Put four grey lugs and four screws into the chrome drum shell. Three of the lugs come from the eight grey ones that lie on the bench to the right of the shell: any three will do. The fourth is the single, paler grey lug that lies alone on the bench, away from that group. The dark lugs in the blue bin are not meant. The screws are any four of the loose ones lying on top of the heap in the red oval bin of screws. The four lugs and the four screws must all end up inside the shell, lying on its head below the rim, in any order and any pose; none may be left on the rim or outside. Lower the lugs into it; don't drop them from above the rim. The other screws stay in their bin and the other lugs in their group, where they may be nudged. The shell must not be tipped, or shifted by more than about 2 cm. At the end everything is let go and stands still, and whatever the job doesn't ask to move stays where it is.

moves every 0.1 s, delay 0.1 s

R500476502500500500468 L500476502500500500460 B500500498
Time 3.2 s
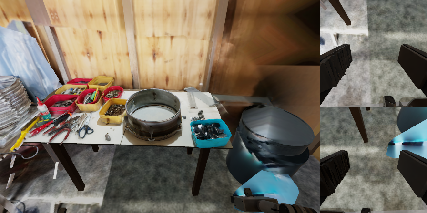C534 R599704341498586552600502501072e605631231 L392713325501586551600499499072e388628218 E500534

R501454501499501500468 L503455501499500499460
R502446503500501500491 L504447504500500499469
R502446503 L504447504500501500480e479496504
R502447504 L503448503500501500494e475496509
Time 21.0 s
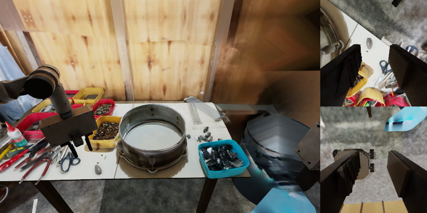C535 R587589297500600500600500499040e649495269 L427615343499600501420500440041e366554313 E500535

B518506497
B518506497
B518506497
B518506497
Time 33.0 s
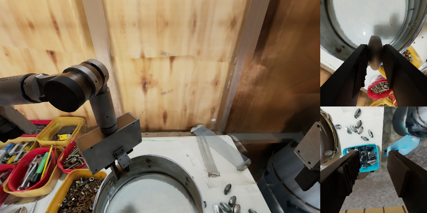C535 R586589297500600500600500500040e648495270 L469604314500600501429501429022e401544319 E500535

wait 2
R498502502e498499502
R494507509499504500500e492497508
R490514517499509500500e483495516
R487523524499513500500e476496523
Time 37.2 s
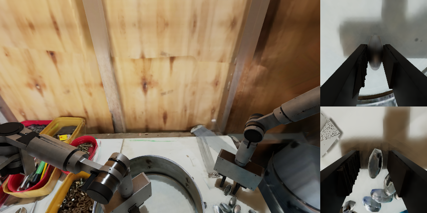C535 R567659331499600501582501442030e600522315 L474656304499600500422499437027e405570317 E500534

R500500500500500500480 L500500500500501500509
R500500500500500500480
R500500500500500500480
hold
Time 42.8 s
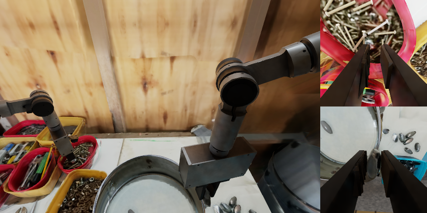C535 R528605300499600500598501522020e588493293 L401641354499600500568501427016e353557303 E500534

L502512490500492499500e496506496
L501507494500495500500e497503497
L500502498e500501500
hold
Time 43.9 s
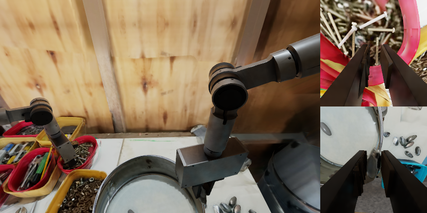C535 R525610303500600501597500526020e584499297 L402646351500600499575500434016e352559302 E500534

R467557512500492499490e464554527
R466564506499492500490e464561524
R469566500498493500490e468563518
R475561496498495500490e473559511
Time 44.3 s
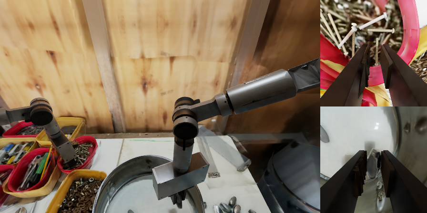C535 R510634309500600502593499537020e571520306 L402646351500600499575500434016e352559302 E500534

R481548492498496500490e481547505
R490530493e489530502
R497511496e496511501
R499502499
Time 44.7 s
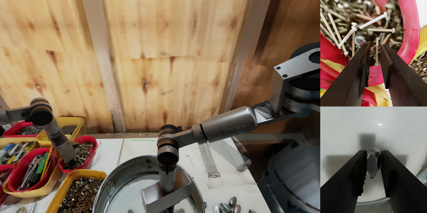C535 R503651306500600500590500543020e563537309 L402646351500600499575500434016e352559302 E500534

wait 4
L500501500
L500502500
L500503499500501500500
L500503499
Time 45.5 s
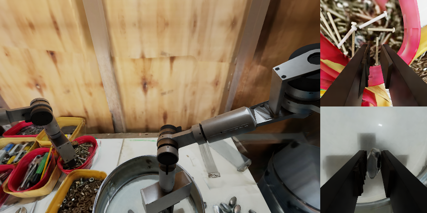C535 R503651306500600500591500542020e563538309 L402646350499600499575500434016e352559302 E500534

L500502499
L500502499
L501503500500501499500
L501503500
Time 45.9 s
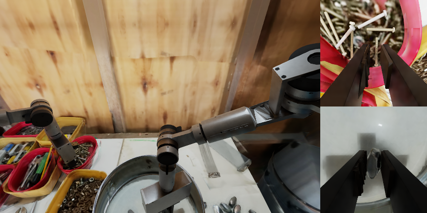C535 R503651306500600500591500542020e563538309 L402647350500600500574500433016e351560302 E500534

L500502499
L500502499
L500502500
L500503500
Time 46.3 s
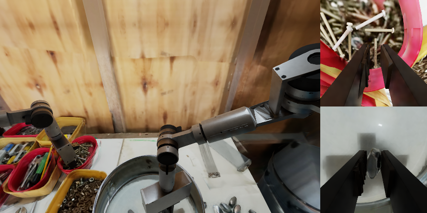C535 R503651306500600500591500542020e563538309 L402648350500600500574499433016e351560302 E500534

L499503500
L499502500
L500502500
L500503500
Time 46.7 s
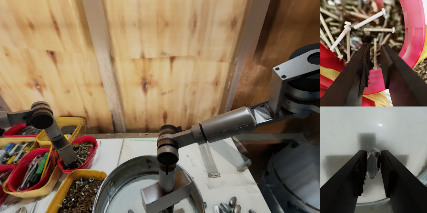C535 R503651306500600500591500542020e563538309 L403649350500600499574499433016e351560302 E500534

L500503499
L500503499
L500503500
L500502500
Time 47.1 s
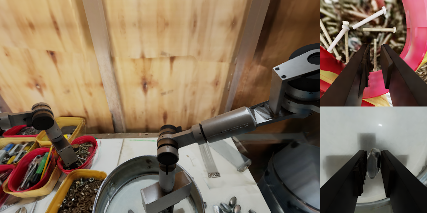C535 R503651306500600500591500542020e563538309 L403650350500600500574499433016e351561302 E500534

L500500500
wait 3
R500506500
R500511501
R501511500
R501510499
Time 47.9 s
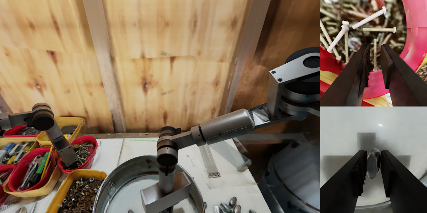C535 R503653307499600500591501542020e562539309 L403650350500600500574499433016e352561302 E500534

R500506500500499500521 L500500500500500501484
R500501500500499500521 L500500500500500501484
R500500500500500500509
hold
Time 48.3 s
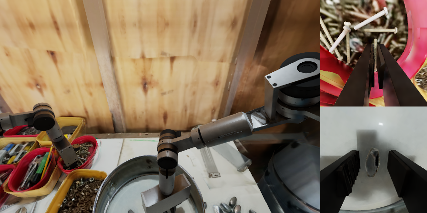C535 R503655306500600500590500543041e562540309 L402650350499600500574501432005e352561302 E500534

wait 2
R500487500 L501485499
R500475500 L503469498
R499470501 L509463496501506499496
R499470501 L512463493501511499496
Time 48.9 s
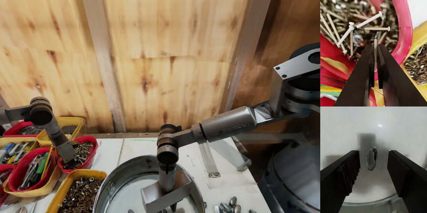C535 R503649307500600500590500543041e563536309 L403642349499600499573500431005e352558302 E500534

R501470501500501500500 L517465489500515500496
R503470501 L523466485500518500496
R505470502 L530467479501519500496
R508470502500501500500 L536469475501519499496
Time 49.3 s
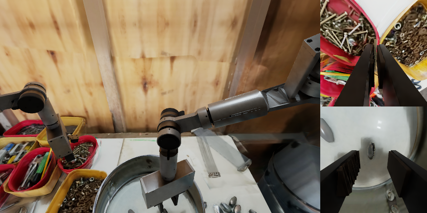C535 R504636307500600500591500542041e567528308 L411627343499600500555500416005e354554304 E500534

R513471501 L538470474500519499496
R517471501501502501500 L538470473500519500496
R526470502 L538470473501519500496
R532470502 L539470473501519499496
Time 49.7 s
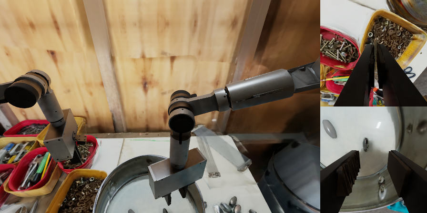C535 R511624307500600500592500540041e576519308 L427614331499600500529500404005e362549309 E500535

R539470503e544480500 L539470473500519499496
R545470503500502500500 L539469473500519500496
R547469503 L539469472501519500496
R546470503 L539470473501519500496
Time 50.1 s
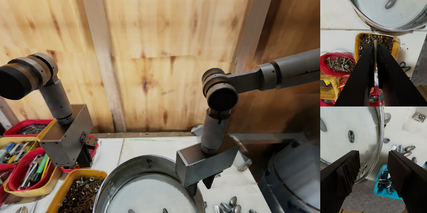C535 R529611307500600500592500539041e593510307 L444601318499600500500500400005e375543314 E500535

R525482502 L523482485501511500496e526493505
R505495501 L506495496e508502502
hold
hold
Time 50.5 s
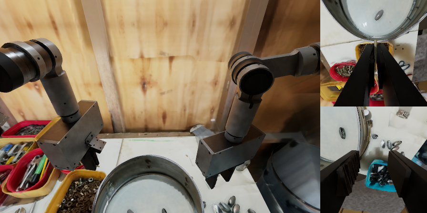C535 R539605308500600500593500538041e605506305 L451595312499600500486500401005e384540316 E500535

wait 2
R504507504e503503502
R518527514502502500500e512510506
R537550523503503500500e522517509
R554566521502503499500e531524510
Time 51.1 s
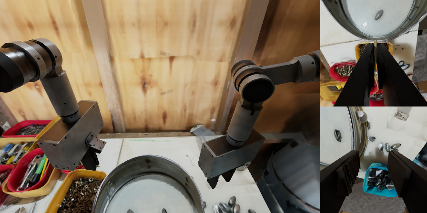C535 R543613312499600503593500537041e608509306 L451595312499600500486500401005e384540316 E500535

R565572509e534527509
R569571494498500499500e535526505
R564562481497498499500e532524502
R552546475496498499500e525518500
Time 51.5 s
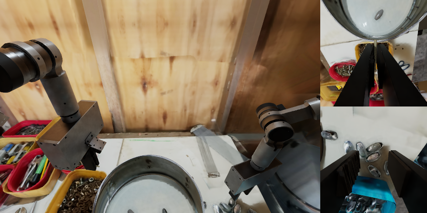C535 R570642315500600503593499536041e622519309 L451595312499600500486500401005e384540316 E500534

R531526481497499500500e516511499
R512509492e506504499
R502502499
hold
